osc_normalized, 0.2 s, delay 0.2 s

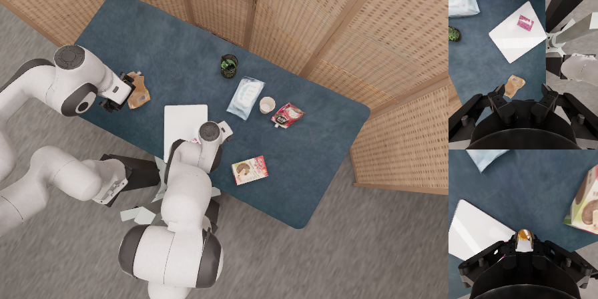R 377 -103 83, -2 1 -100, -40 -92 0, 27. L 333 248 314, 0 2 -100, -100 1 0, 85. Camera 293 -221 1186, 8 5 -99, 53 -85 0

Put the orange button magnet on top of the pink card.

[-0.082, 0.154, -0.088, -0.005, -0.003, 0.009, 0.99, 0.000, 0.000, 0.000, 0.000, 0.000, 0.000, -1.00]
